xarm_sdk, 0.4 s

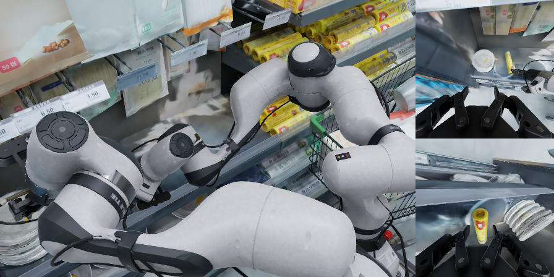R 546 121 67, 50 41 -76, -13 91 40, 64. L 367 325 364, 49 12 -86, 9 -99 -9, 71. Camera -264 384 1052, 58 -45 -68, -61 -79 0
right.set_servo_cartesian([545.8, 120.8, 66.8, 152.3, 30.8, 173.2])
right.set_gripper_position(610)
left.set_servo_cartesian([367.1, 325.5, 364.4, -174.0, -29.6, 2.1])
left.set_gripper_position(680)

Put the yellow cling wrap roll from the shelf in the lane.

right.set_servo_cartesian([555.4, 127.0, 49.3, 152.2, 31.0, 173.2])
right.set_gripper_position(612)
left.set_servo_cartesian([367.2, 325.3, 364.6, -174.0, -29.6, 2.2])
left.set_gripper_position(689)
